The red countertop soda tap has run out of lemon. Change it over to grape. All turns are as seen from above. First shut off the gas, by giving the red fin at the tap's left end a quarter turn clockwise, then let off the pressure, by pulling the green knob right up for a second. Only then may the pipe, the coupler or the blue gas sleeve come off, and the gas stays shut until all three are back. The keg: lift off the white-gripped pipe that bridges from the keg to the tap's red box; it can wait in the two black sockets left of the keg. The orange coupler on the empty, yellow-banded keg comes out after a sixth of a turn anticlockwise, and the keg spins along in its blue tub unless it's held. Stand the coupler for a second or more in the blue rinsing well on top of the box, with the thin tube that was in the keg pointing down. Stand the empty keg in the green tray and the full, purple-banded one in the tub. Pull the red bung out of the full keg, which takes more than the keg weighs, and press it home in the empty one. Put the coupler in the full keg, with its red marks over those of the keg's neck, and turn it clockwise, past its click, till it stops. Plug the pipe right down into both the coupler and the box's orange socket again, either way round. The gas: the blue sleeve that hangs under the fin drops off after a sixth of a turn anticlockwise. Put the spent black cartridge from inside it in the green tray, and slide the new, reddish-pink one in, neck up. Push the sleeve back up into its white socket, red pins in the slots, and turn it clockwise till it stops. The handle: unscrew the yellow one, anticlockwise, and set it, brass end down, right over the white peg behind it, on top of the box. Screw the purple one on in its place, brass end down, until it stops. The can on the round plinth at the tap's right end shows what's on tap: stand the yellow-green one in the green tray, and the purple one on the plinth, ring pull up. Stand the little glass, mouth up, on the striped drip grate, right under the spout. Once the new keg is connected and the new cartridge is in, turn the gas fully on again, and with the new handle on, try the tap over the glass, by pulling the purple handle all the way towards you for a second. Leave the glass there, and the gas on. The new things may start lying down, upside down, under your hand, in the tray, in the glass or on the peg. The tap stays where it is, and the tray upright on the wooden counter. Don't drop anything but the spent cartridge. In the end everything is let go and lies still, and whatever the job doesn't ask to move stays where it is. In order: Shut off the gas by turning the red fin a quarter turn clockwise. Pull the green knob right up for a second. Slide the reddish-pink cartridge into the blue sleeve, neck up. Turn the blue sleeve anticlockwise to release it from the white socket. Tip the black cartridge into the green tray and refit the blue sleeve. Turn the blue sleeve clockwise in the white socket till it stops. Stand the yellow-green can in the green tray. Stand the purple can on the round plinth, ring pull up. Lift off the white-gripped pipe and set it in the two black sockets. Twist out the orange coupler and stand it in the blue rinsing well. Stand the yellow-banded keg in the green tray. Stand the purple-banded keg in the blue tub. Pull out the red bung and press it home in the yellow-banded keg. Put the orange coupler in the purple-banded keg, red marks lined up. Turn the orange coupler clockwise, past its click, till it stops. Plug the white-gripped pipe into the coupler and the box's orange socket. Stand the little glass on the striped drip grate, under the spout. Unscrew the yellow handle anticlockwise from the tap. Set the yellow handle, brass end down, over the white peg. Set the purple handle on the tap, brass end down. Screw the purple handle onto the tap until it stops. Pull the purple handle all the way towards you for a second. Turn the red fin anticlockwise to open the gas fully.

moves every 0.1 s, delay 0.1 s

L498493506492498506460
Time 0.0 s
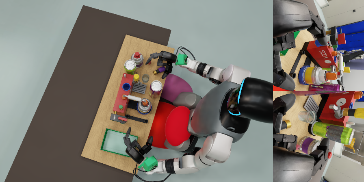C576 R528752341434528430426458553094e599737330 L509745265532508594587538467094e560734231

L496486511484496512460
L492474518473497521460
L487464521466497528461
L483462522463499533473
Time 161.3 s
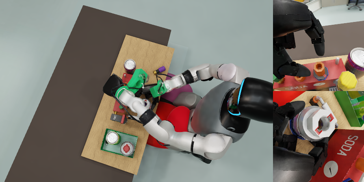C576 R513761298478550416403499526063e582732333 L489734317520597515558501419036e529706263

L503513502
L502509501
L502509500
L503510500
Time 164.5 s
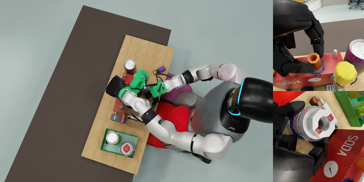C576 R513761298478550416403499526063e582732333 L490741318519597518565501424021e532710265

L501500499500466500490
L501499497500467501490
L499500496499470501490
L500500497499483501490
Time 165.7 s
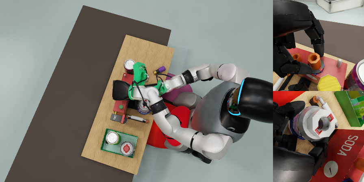C576 R513761298478550416403500526063e582732333 L491741317509597524591501460030e536713270

L500499500500500500509
L501500500500500500507
L500500500500500500506
L500500501500501500505
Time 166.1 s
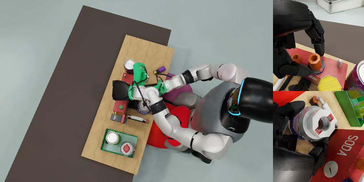C576 R513761298478550416403500526063e582732333 L491741317509597524592501460034e536713270

L500500500500501500505
L500500500500500500505
L500500500500500500505
L501501501500509500505
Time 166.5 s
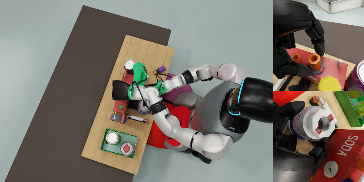C576 R513761298478550416403500526063e582732333 L491741317509597524591501460035e535713269

L501501502501519499505
L502501503501530499505
L503501505501536498500
L503502504501534498500
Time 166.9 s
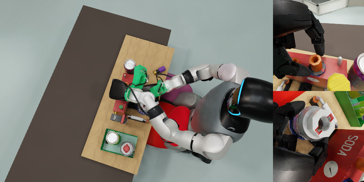C576 R513761298478550416403500526063e582732333 L490741317515597518573501431035e533712265

L504501504501530497500
L504499504502518498500
L502499502503508498500
L500498501503501498500
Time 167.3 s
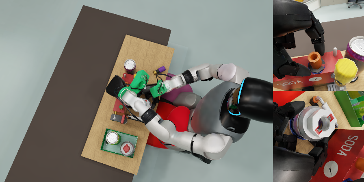C576 R513761298478550416403500526063e582732333 L491742318519597514556500417035e531709264

L499498501502499498500
L499497501502499498500
L499496502503499499500
L500497502
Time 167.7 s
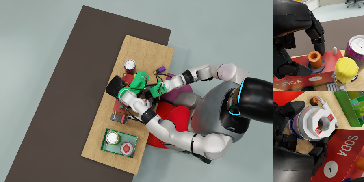C576 R513761298478550416403500526063e582732333 L491742318521597514557500418035e531709264

L500498501
hold
hold
hold
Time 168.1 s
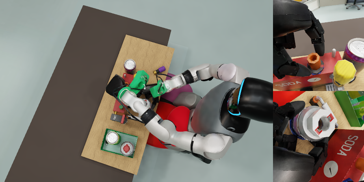C576 R513761298478550416403500526063e582732333 L491741318521597516557501418035e531709264

hold
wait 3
L500500500500500500462
L500500500500500500462
L500500500500500500476
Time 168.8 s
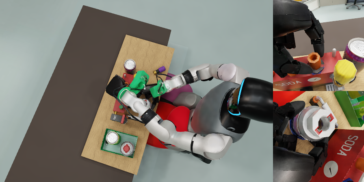C576 R513761298478550416403500526063e582732333 L491741318521596516557501418021e531709264

L500500500500500500483
L500500500500500500483
L500500500500500500483
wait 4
L500488500
L500477500
L500468500
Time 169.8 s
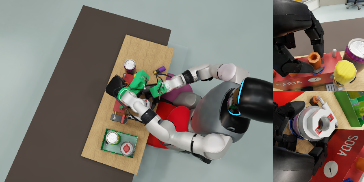C576 R513761298478550416403500526063e582732333 L491739317521597515557501418021e530708264

L501464502
L501470502
L501476502500500499490
L512482485499494499490
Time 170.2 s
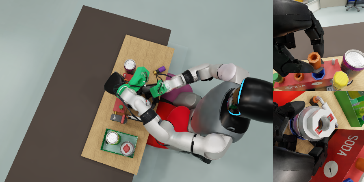C576 R513761298478550416403500526063e582732333 L491728318521596516557501418021e529707261

L524484467498488499490
L540489459499485502490
L550494462501486505490
L549508471502487505490
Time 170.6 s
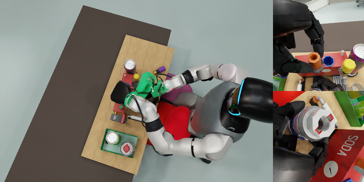C576 R513761298478550416403500526063e582732333 L505727303520596517570497429021e531714250

L543517479502487505490
L525524490501492503490
L509526495501495503490
L499527499500498503490
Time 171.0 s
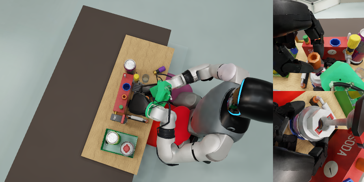C576 R513761298478550416403500526063e582732333 L514735298518596519576499435021e536721244

L497527500500499503490
L497518500
L498508500
L497500500
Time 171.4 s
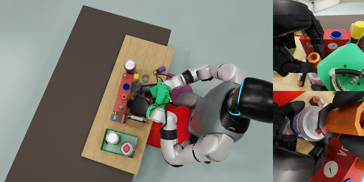C576 R513761298478550416403500526063e582732333 L514741298516597519576500435021e540725243

L498501499
L498501499
hold
hold
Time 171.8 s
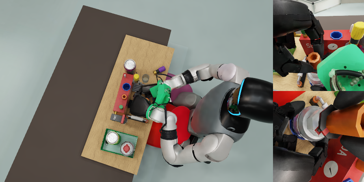C576 R513761298478550416403500526063e582732333 L514741298516597519576501435021e540725243

hold
hold
hold
hold
hold
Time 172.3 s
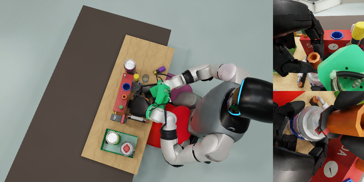C576 R513761298478550416403500526063e582732333 L513742298515597519577501436021e540725243

hold
L500502500500502500490
L500504500501505499490
L500507500500504499490
L501508500
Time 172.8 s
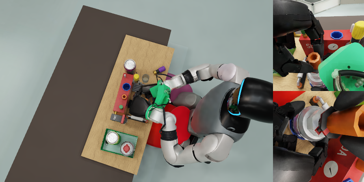C576 R513761298478550416403500526063e582732333 L513743298516597519575501433021e541726242

L501506500
L502506501
L502507501
L502506501
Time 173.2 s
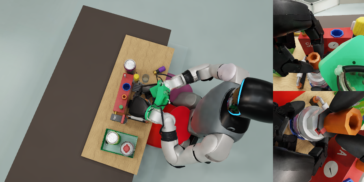C576 R513761298478550416403500526063e582732333 L513745298515597519575501434021e542727242

L501504501
L501501501
L502501501
L502501501
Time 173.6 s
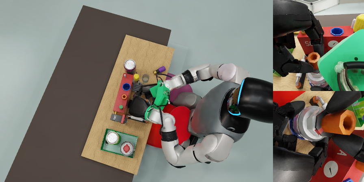C576 R513761298478550416403500526063e582732333 L513746298515597519575501433021e542727242

L502501501
hold
hold
hold
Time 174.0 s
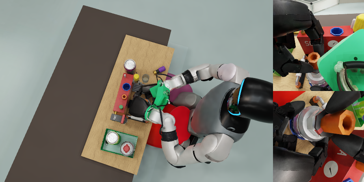C576 R513761298478550416403500526063e582732333 L513746298515597519575501433021e542727241

L500500500500504500490
L498500499500507501490
L498500500500513501490
L499501500499516500490
L499500500499520500490
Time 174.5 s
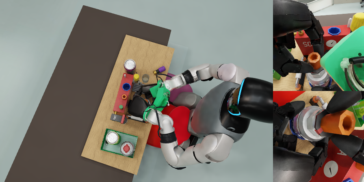C576 R513761298477550416403499526063e582732333 L512746298517597516563502423021e541725239

L500500501499523499490
L500500501499526499490
L501500501500528499490
L502499502500530499490
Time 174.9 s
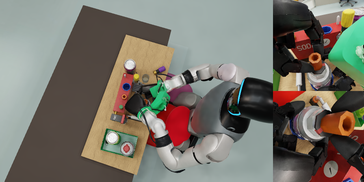C576 R513761298477550416403499526063e582732333 L511746298520597510542501409020e538722238

L503499502500531498490
L503499502500531498490
L504499502501531498490
L504499502501529498490
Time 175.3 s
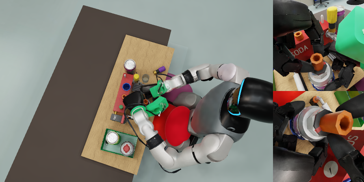C576 R513761298478550416403500526063e582732333 L511746299523597501508499400018e533716240

L504499501501528498490
L505499501501525498490
L505499500501523498490
L505499500501519498490
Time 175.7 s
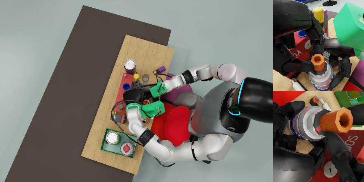C576 R513761297478550416403500525063e582732333 L511746300522597494479499402017e529711247

L505499500500516498490
L505499499500511498490
L504499499500506499490
L504499499501504500490
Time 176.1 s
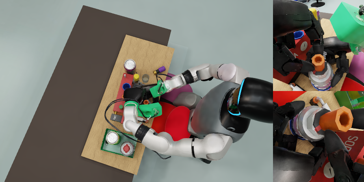C576 R514761297478550416403500525063e582732333 L511746300523597492469499405017e528708253

L504499500501504500490
L504499500500504500490
L504499500500503500490
L504499500500503500490
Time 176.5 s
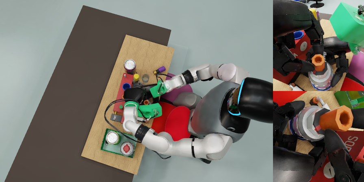C576 R514761297478550416403500525063e582732333 L511746300523597492468500405016e528708253

L504499500500503500490
L503499500500503499490
L503499500500503499490
L503499500500503499528
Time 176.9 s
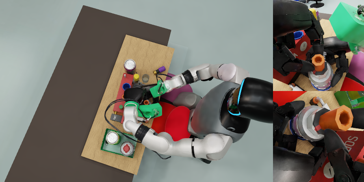C576 R514761297478550416403500525063e582732333 L511746300523597492468500405016e528708253

L503499500500503500528
L503499500500503500520
L500499500500500500514
L499498500500499500510
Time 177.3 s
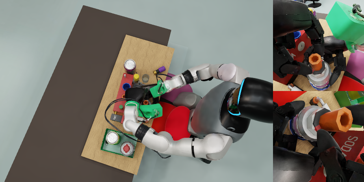C576 R513761297478550416403500525063e582732333 L512746300523597491465499406031e528708254

L499498501501499500508
L499499501501500500506
L500500500501500500506
L500500499500500500505
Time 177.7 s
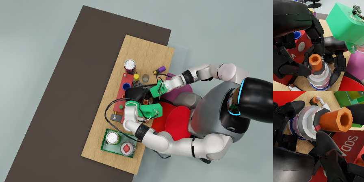C576 R513761297478550416403500525063e582732333 L512746300523597491465500406033e528708254

L500499500500500500505
L500500500500500500505
L500500501500500500505
L498500500500486500505
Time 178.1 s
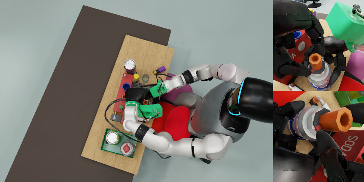C576 R513761297478550416403500525063e582732333 L512747299523597491467499406034e529710249

L497501499500472500505
L499497501502457500500
L501494504502449500500
L500494502502444501500
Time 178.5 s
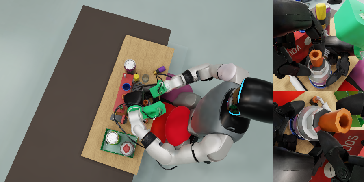C576 R513761298478550416403500526063e582732333 L513748299528596502508500400034e534717241

L498494500502443501500
L496494498501449502500
L495494496501456502500
L495496496500474503500
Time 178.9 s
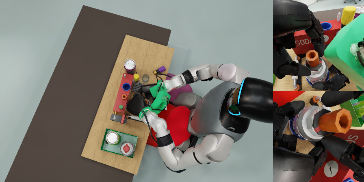C576 R513761298477550416403500526063e582732333 L514747299523595518564499423034e540725238

L496498496500488503500
L497499496499496503500
L499499498
hold
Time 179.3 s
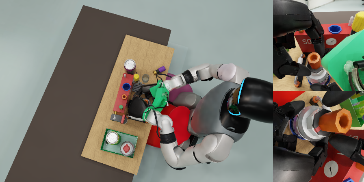C576 R513761298477550416403500526063e582732333 L513747298521596521571499430034e541726240

hold
hold
hold
hold
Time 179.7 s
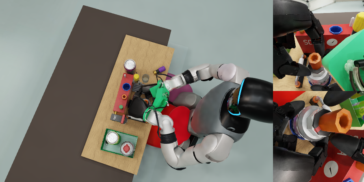C576 R513761298477550416403500526063e582732333 L513746298519596520572501430034e542726240

hold
hold
L501500501500500500463
L502499503501500500463
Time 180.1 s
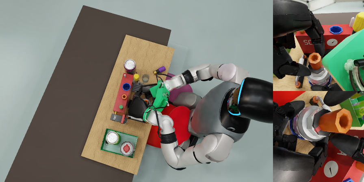C576 R513761298478550416403500526063e582732333 L513746298519596520572501430026e542726240

L502499502501500500477
L501499502500501500483
L501499502500501500483
L501499502500501500483
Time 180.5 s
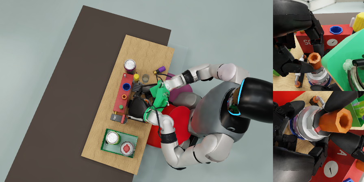C576 R513761298478550416403500526063e582732333 L513746298518596520572501431021e542726240

L501500502
L501501501
L501501501500505500490
L500501501500509500490
L501501502500515499490
L500501502500518498490
L501501502501522498490
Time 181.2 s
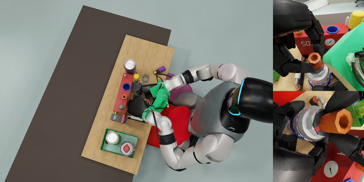C576 R513761298477550416403500526063e582732333 L513746298520597516561501421021e540725238

L501501502501524498490
L501501501501527498490
L501501501501528498490
L502501501501529498490
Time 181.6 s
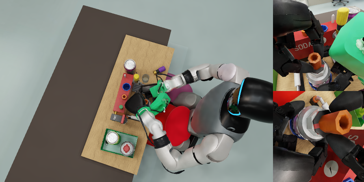C576 R513761298477550416403500526063e582732333 L512746299523597509533500406021e537720238

L502501501501529497490
L502501501501528497490
L502501501501526497490
L502501500501523497490
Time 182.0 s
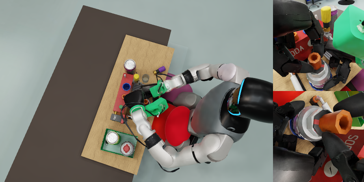C576 R513761298477550416403500526063e582732333 L512746300525597498495499400021e532715243

L502501500501521497490
L502501500502516496490
L502501499502513496490
L503501499501508497490
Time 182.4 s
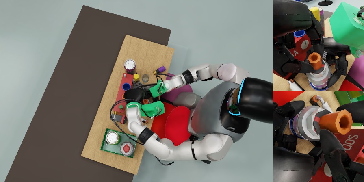C576 R513761298477550416403500526063e582732333 L512746300525597493475500403021e529711248

L503501499501504497490
L503501500
L503501500
L503500500
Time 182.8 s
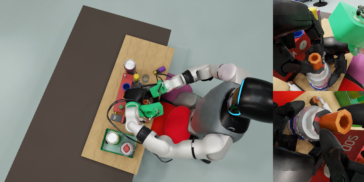C576 R513761297478550416403500526063e582732333 L512747300525597493473500404021e529710250

L503500500
L503500500
L503500500
R500500500500500500522 L503500500501500498522
R500500500500500500522 L503500500501500498522
R500500500500500500517 L502500500501500498515
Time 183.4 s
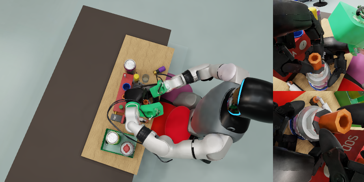C576 R513761297478550416403500526069e582732333 L514748299526596492472499404027e529710250

R500500501500500500511 L498497502502498499511
R500500501500500500508 L497497502501498500509
R500500501500500500506 L497497502501499501507
R500500501500500499505 L498497501501499501506
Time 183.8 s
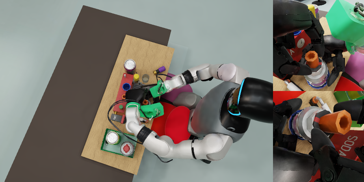C576 R513761297478549416403500525074e582732333 L513747300527596493473500404031e529711250

R500500501500500499505 L499498501501500501505
R501500500500500499505 L499499501501500500505
R500500500 L499500500500500500505
L499500500500500500505
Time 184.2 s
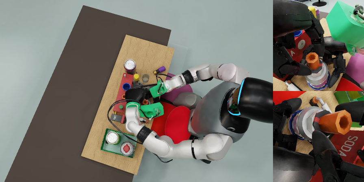C576 R513760297478550416403500525075e582732334 L513747300527596493473501404032e529711250

R502492507 L500500500500500500505
R504483514 L500500500500500500505
R505474517 L496490500500500501505
R506472514 L492480501499500503505
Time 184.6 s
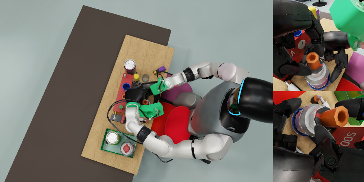C576 R514756301478551417403500525075e584731337 L513746300526596493473501404032e529710248

R516476511496504499500 L497472496507501508505
R525479509494508498500 L504469490516502514500
R535477519489513499500 L512483474528498519500
R540471530485515502500 L516498465537493522500
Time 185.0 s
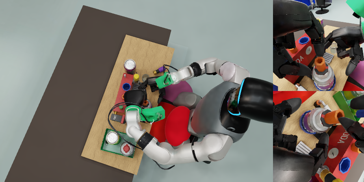C576 R523749306473546415406505533075e594730341 L512738295514599509474513404032e533712238

R534464543483514507500 L507519464537489524500
R524456549483512513500 L496527473535487526500
R512452553484511515500 L484539481525489524500
R507452555486510515500 L480549484516492521500
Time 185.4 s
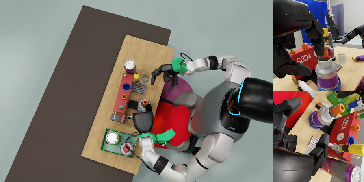C576 R534738322455526414412506548075e609727343 L513748284485585551481548414032e545721224

R500459549489509512500 L481549488507496515500
R497469544491509509500 L488549488501498510500
R497483527495506505500 L496533491498500505500
R500493515498504502500 L502520493497500501500
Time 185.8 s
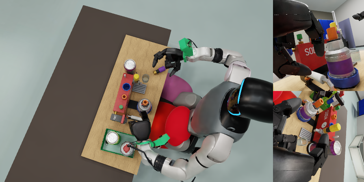C576 R533726336446510417416501555075e613724345 L506761282470577557478552418032e546725227

R501499507 L504509495
R501500505 L504506497
R501501504 L505507498
R501501504 L505506498
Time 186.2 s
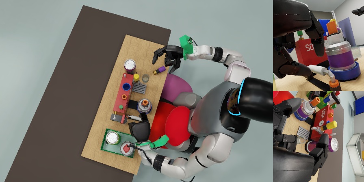C576 R533726337445509417417500555075e613724345 L506762282470577556477552417032e546725228

R501501504 L504505498
R501501502 L503503499
R500500501 L501502499
hold
